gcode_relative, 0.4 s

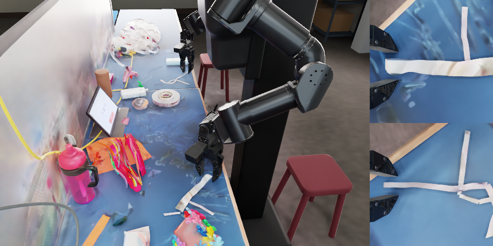R 39 -644 12, 0 0 -100, 82 -57 0, 34. L 57 284 10, -1 0 -100, 75 -66 0, 51. Camera 228 1046 815, -9 -81 -58, -99 10 0

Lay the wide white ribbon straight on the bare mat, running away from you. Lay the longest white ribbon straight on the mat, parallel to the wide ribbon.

T1 G91 G1 X0.2 Y-0.5 Z0.9 A0.4 B-0.1 C0.1 S16.2
T2 G91 G1 X1.0 Y-0.2 Z1.7 A0.0 B0.0 C0.0 S37.5
